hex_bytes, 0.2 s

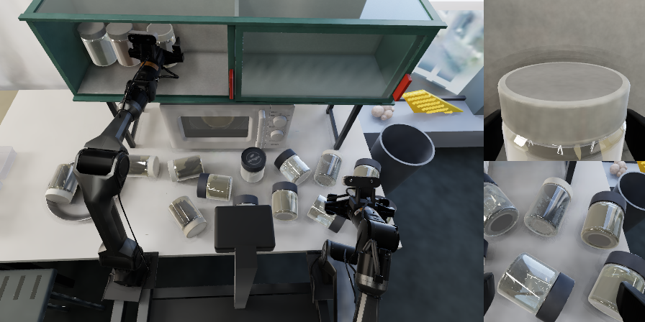R 316 701 328, 17 71 68, 99 -9 -14, 99. L -234 550 795, 12 -2 99, 99 0 -12, 91. Camera 918, 2 84 54, 100 -2 0

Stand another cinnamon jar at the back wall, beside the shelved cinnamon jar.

80080080080080080000080E8007F8800800800000
